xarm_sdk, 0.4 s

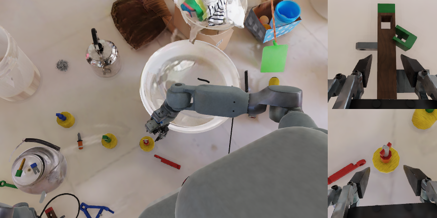R 333 23 127, -12 48 -87, 97 24 -1, 59. L 93 577 19, -44 -1 -90, -12 99 5, 48. Camera 110 68 1198, 28 -14 -95, -44 -90 0
right.set_servo_cartesian([333.2, 22.9, 127.2, -179.6, -29.8, 103.7])
right.set_gripper_position(498)
left.set_servo_cartesian([93.4, 576.8, 19.2, 176.9, -25.9, -171.5])
left.set_gripper_position(406)

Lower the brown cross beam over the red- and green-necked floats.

right.set_gripper_position(502)
left.set_servo_cartesian([93.9, 576.7, 18.0, 177.5, -26.1, -171.5])
left.set_gripper_position(0)
